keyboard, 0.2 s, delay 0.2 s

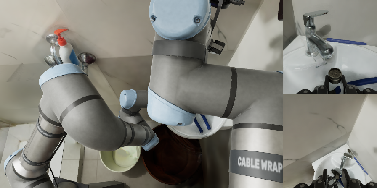R 100 465 328, 25 87 43, 87 0 -50, 28. L 121 876 317, 87 48 13, 18 -6 -98, 21. Camera 904, -11 92 37, 99 12 0

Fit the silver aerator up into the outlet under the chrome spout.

L> a1 r1 s1 x21
